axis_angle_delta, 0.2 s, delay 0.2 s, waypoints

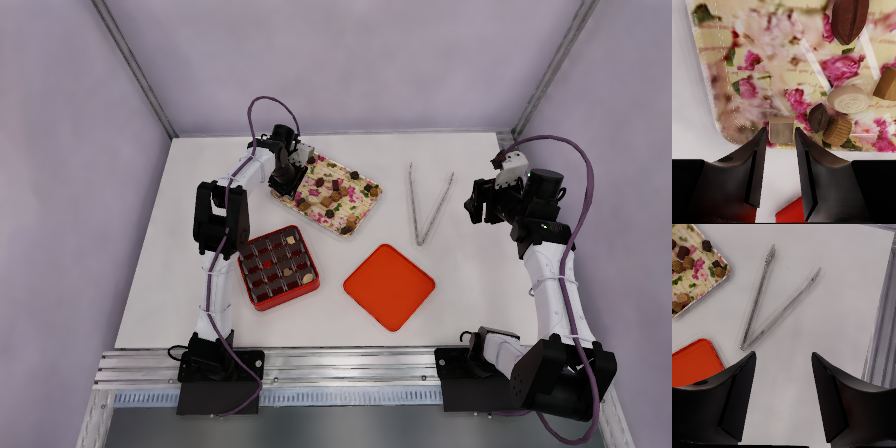R 330 -314 219, 83 23 -51, 26 -97 0, 61. L 489 172 31, 29 -16 -94, -51 -86 -1, 32. Camera -158 17 966, 50 1 -87, -1 -100 -2

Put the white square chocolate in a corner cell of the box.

right position: 0.0 0.0 0.0; rotation: -0.93 -0.04 0.37 0.4; gripper: 6.0
left position: -0.1 0.0 2.2; rotation: -0.35 0.48 0.81 0.3; gripper: 1.4
